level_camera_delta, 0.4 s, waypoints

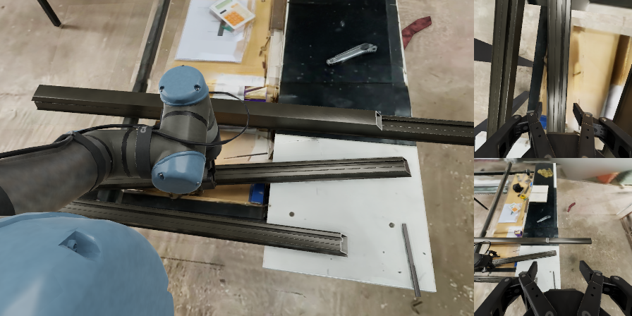R 343 308 260, 6 85 52, 99 0 -12, 88. L -106 717 342, 0 100 0, -2 0 100, 67. Camera 809, -6 89 46, 100 6 0

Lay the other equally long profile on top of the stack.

L500514500500500500487
